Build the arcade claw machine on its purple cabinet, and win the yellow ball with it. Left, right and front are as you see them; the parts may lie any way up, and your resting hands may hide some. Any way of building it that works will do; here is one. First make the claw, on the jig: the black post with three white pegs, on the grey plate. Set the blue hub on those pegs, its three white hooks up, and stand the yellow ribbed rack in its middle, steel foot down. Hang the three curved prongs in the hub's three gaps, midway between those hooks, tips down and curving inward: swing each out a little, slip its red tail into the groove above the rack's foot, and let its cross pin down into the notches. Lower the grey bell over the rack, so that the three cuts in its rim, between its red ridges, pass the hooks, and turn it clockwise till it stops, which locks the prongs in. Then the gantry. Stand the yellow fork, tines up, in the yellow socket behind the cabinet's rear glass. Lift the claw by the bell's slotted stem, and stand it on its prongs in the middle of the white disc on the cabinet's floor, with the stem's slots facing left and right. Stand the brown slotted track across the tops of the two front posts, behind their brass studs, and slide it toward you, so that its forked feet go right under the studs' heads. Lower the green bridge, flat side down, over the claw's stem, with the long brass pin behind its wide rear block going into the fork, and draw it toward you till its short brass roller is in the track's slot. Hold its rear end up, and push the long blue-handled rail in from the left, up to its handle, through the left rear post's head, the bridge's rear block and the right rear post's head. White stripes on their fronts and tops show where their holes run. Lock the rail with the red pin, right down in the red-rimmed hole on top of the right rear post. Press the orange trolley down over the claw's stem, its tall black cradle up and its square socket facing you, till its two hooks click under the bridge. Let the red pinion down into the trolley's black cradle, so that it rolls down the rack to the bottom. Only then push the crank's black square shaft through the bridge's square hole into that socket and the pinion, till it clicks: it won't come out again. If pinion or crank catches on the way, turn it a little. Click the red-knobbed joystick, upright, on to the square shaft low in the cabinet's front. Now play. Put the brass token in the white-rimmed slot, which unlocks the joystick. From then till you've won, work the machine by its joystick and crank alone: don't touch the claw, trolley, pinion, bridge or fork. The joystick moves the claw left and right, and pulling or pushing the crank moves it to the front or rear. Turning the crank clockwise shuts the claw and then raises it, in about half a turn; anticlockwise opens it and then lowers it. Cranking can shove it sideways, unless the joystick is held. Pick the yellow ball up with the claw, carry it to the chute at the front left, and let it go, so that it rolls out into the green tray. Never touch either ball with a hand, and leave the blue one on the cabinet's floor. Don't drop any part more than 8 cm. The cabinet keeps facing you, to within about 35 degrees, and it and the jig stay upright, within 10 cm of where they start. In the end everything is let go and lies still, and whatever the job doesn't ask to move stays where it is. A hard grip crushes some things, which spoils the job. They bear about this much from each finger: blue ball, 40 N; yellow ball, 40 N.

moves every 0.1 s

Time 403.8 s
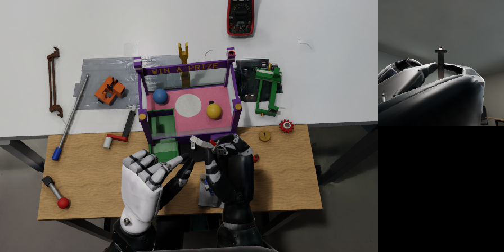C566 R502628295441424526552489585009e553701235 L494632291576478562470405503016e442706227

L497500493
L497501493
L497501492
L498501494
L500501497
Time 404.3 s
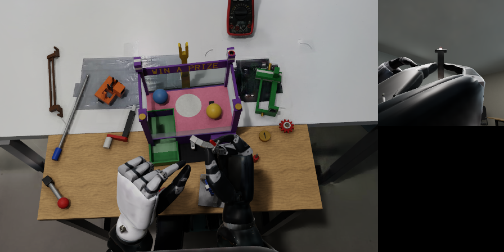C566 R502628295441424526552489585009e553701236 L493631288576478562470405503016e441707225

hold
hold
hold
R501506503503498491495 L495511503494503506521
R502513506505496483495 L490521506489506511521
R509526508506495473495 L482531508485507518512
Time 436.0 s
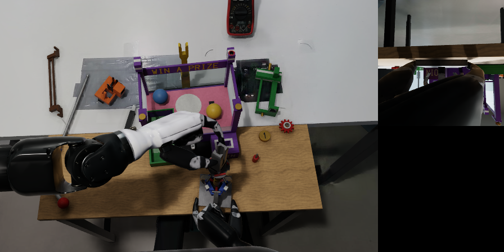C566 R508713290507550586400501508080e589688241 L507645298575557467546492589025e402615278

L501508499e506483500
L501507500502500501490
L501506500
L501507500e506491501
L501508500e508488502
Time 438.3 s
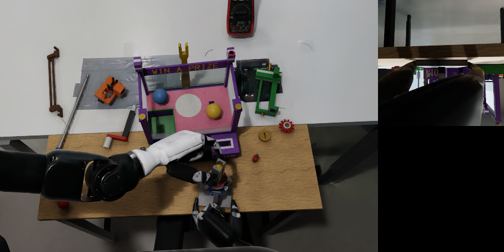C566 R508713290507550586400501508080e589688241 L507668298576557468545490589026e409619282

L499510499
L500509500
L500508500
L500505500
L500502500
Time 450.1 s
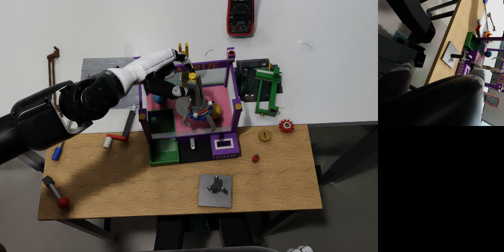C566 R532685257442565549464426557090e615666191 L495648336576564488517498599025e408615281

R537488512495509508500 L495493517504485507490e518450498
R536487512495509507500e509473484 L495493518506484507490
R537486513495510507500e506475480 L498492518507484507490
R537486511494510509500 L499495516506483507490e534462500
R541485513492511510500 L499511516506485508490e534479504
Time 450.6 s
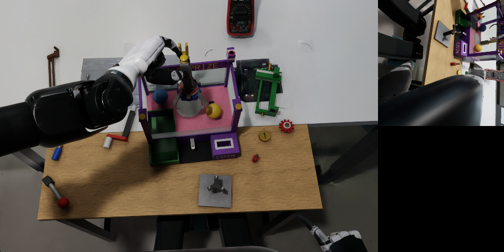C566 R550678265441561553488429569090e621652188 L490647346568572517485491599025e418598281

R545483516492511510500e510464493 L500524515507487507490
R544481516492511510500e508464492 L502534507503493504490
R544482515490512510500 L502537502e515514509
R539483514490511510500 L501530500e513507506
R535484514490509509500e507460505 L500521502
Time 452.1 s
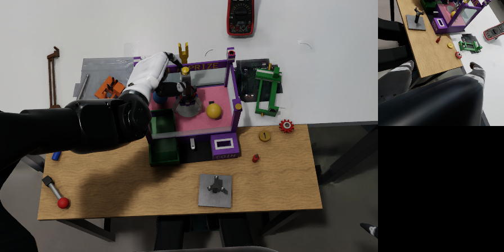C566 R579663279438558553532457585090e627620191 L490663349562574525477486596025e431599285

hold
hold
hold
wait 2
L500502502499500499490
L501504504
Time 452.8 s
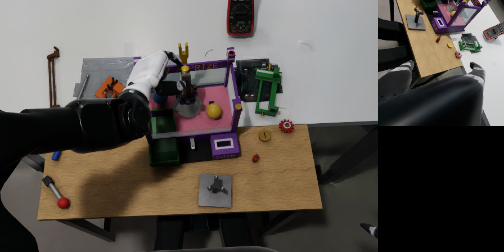C566 R579663279438558553532457585090e627620191 L490663350562574526477486596025e431599285

L501507502
L502508499e510497501
L501508499e511496500
L501505500
L500503499
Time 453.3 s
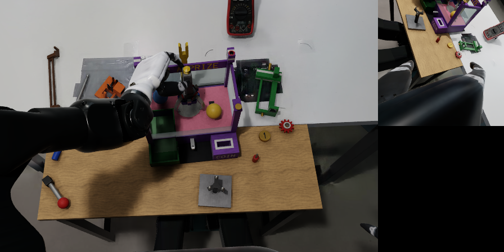C566 R579663279438558553532457585090e627620191 L491665350563573525477487596025e434599286

L500503499
L500502498
L500502498
L500502499
L500503498
L500502499
L500502499
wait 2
L500501500500500500524
L500501500500500500524
L500501500500500500518
L499500500500500500506
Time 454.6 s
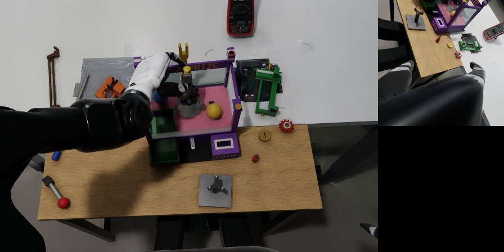C566 R579663279438558553532457585090e627620191 L491665350563573525477487596039e434598286

L498496499
L497491498
L493478495e496478491
L489466495e493469486
L492473498
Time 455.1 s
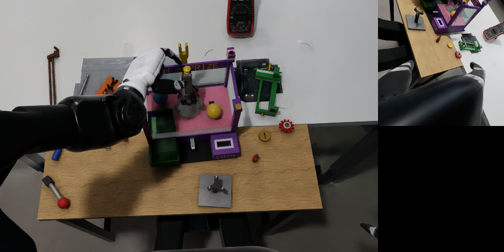C566 R579663279438558553532457585090e627620191 L489657349563573525478487597039e433592283

L496488500
hold
L499502499
hold
L499502499
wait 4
L497492499500500500479
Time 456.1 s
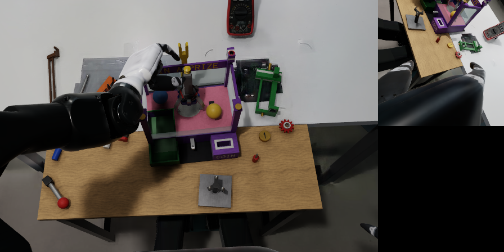C566 R579663279438558553532457585090e627620191 L488656348563573525477487596039e432590282

L494484498500500500479
L486481498507503504489
L480482499514505507500
L480491499519507508500
L483498499522508507500
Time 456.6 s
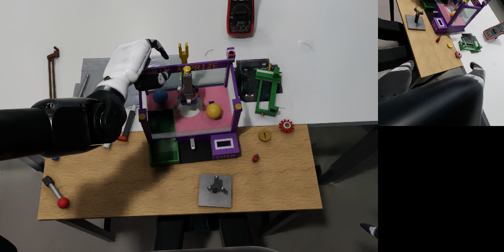C566 R579663279438558553532457585091e627620191 L483649347559574533486469594022e427586279

L488497496524508505500
L490495494525508504500e474526505
L495490492523508501500e470528504
L494489493520505498500
L499486493519506498500
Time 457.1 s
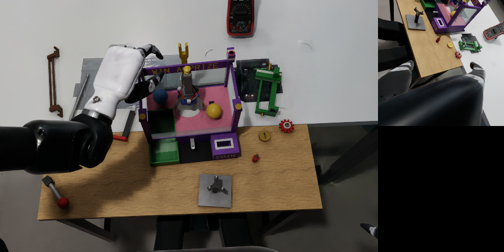C566 R579663279438558553532457585091e627620191 L480644344561559554505430571022e415599280

L499485493518505497500
L503485495519506497500
L509485496520507497500
L507487500521505499500
L503489502522504500500
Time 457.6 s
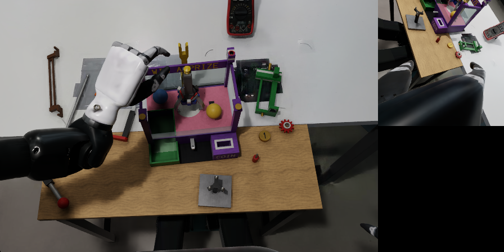C566 R579663279438558553532457585091e627620191 L484637341569537563512409540022e406615280

L495494504522500502500e491536498
L489498506522497504500
L485505508516495504500
L485506508512494504500
L485504506511494504500
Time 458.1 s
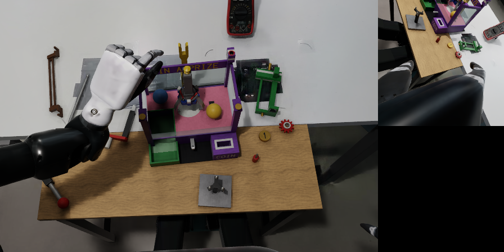C566 R579663279438558553532457585091e627620191 L480637342565521573520403511022e402629279

L485503506511493504500
L476510510510489505500e481570475
L465517515509486505500
L463523515508485507500
L468521512509487509500e494534481
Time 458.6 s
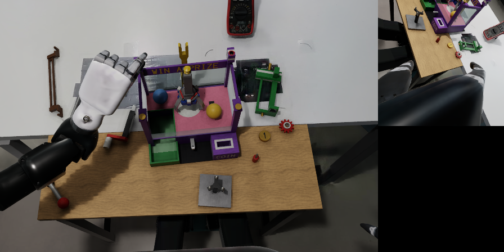C566 R579663279438558553532457585091e627620191 L470641346550514586534406495022e396651270

L462522513509485509500
L461530513507484511500
L457534513506483513500
L453536512505482514500
L450538510503481514500
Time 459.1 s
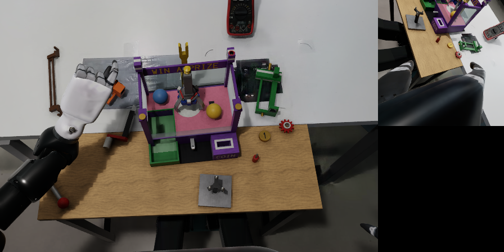C566 R579663279438558553532457585091e627620191 L453654350526510596554416494022e394663261

L450539508502481514500
L450540505501482514500
L450540503500483513500
L451541501497485514500
L452542500495486515500
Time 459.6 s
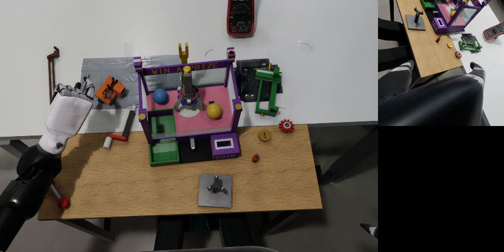C566 R579663279438558553532457585091e627620191 L429675352493512599575435513022e392673250

L458544500491489517500e494507485
L460547502487492517500e495503489
L468547504479497516500
L471545507473501516500
L472533503471504515500
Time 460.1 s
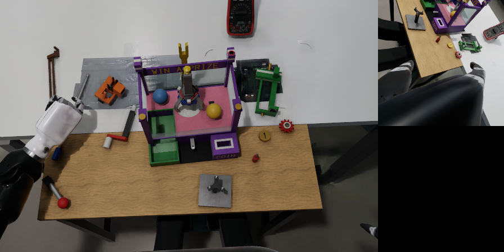C566 R579663279438558553532457585091e627620191 L415697352482538591587463533022e389671248

L473524500469505513500
L471519497474503511500
L472516497480501509500
L485516502489500504500
L495515508497500502500
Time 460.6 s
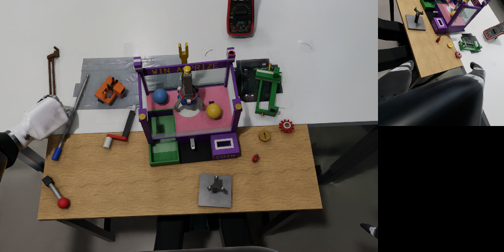C566 R579663279438558553532457585091e627620191 L403708350477568570592491539022e386659256

L503510507
L504504504
L501498502
L499498501
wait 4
L500500503
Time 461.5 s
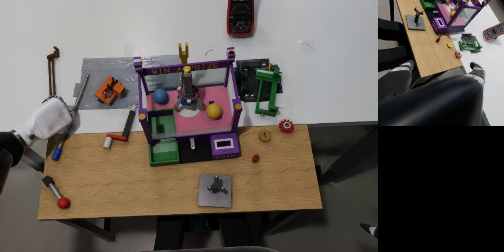C566 R579663279438558553532457585091e627620191 L403712352477568569592492538022e389661258

L500502506500499500500
L500504507
L504505505
L503504503
L502505502
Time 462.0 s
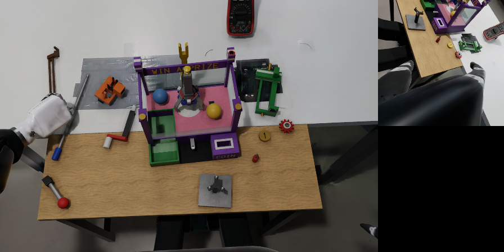C566 R579663279438558553532457585091e627620191 L402713354476568569592492539022e391661260

L502506500
L502508498e501498503
L502507498e500496503
L500505498
L500503499
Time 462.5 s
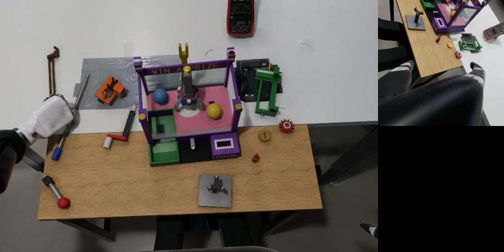C566 R579663279438558553532457585091e627620191 L403714354477568570592492539022e392660262

L500503499
L500503499
L499502499
L500502499
L500502499
L500500500
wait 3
L498500499500500500480
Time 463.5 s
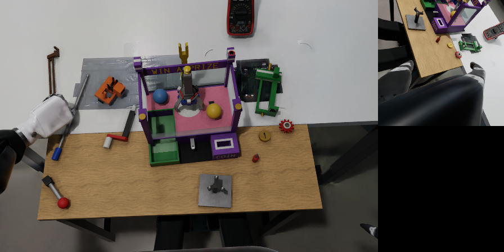C566 R579663279438558553532457585091e627620191 L403714354477568570592492539022e392660262

L496501498500500500480
L497500499
hold
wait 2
L499494501
L500489501
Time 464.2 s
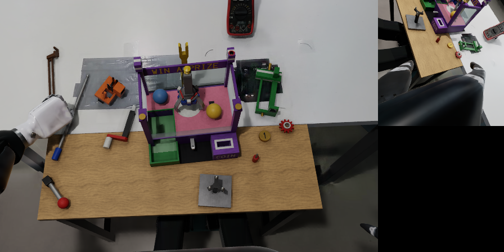C566 R579663279438558553532457585091e627620191 L402714354477568569592492539005e391659261

L499484497
L499482493
L499481491
L499480490
L500485495e488486494
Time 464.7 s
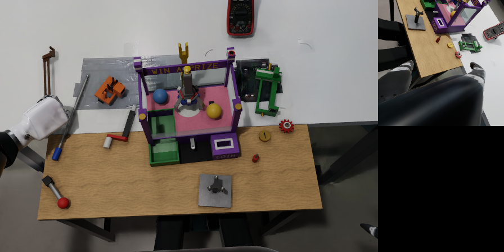C566 R579663279438558553532457585091e627620191 L402707350477569569592492539005e385656257

L500491499e495490500
L500497501
L501495503
L501495503
L501495503
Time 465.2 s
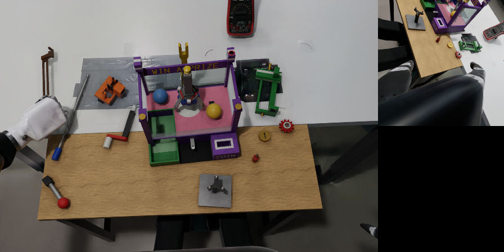C566 R579663279438558553532457585091e627620191 L402707349477569569592492539005e384654256

L501496502
L500497501
L500499501
hold
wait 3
R505491506508500497460 L503495493500500495500
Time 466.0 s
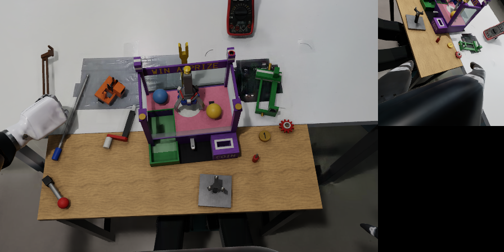C566 R580663280439558553531456584083e627621191 L403706349478569569592491539005e383653255

R510483513517501494460 L506490485499499491500
R511476518526501492464 L506484474499499486500
R510473519532501491486 L506481467498500484500
R502475520534500490493 L507478463497501483500e476484470
R494478521534499490500 L509475461497501483500e477480470
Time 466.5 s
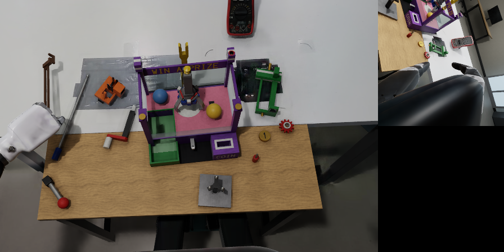C566 R582654287447539575519419556037e626636192 L408695337497573568585467540005e375650245

R480481522534497490500 L511471465497500484500
R471483522534496491500e481577527 L514469469496499483500
R459487523531494492500e475576536 L514464487496494480500
R451490523529493492500 L514461502496490478500
R445491521525492492500 L512461511494489477500
